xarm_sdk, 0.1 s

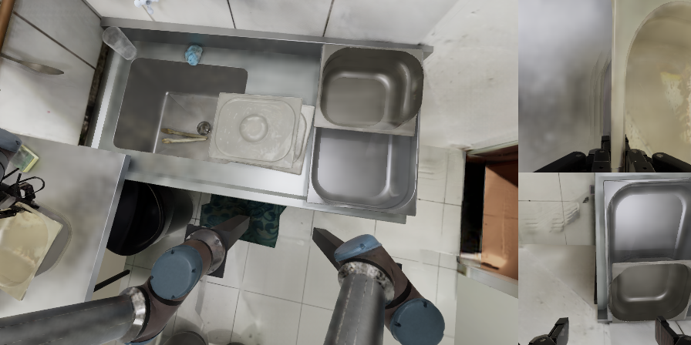R 378 -346 418, 47 3 -88, 0 100 3, 88. L 52 901 98, -39 11 -91, -88 25 41, 14. Camera 232 66 752, 10 10 -99, 16 -98 -9
right.set_servo_cartesian([378.4, -346.0, 418.4, 177.8, 28.1, 179.2])
right.set_gripper_position(850)
left.set_servo_cartesian([52.1, 901.1, 98.2, 156.0, 0.1, -105.8])
left.set_gripper_position(131)

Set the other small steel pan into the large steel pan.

left.set_servo_cartesian([51.9, 900.5, 99.7, 156.0, 0.1, -105.8])
left.set_gripper_position(1)
